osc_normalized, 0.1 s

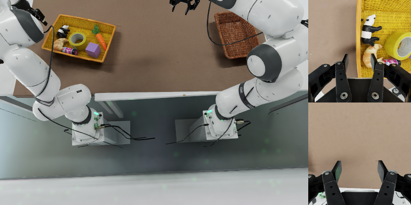R 462 -147 271, -4 19 -98, -16 -97 -18, 67. L 527 651 127, -10 -28 -95, -23 -93 30, 52. Camera -257 15 1025, 29 -2 -96, -3 -100 1

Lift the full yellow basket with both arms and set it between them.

[-0.009, 0.065, -0.017, 0.008, -0.003, -0.002, -0.52, 0.000, -0.003, -0.007, 0.000, 0.000, 0.000, -0.17]
